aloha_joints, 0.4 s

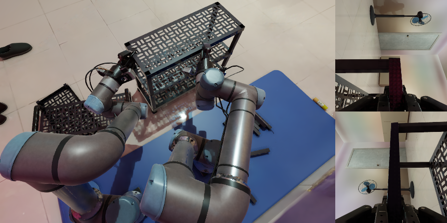R joints 38 -122 132 -14 73 94, 429 -431 395, 83 -56 6, 8 0 -100, 22. L joints 54 -69 117 -230 -113 91, 554 -129 392, 52 -85 2, -2 2 100, 22. Camera -2 24 1003, 34 -20 -92, -51 -86 0
[0.944, -1.198, 2.037, -4.007, -1.964, 1.582, 0.26, 0.657, -2.121, 2.295, -0.237, 1.271, 1.642, 0.25]

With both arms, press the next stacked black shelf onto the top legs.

[0.943, -1.193, 2.041, -4.013, -1.955, 1.577, 0.55, 0.655, -2.122, 2.298, -0.241, 1.266, 1.642, 0.53]
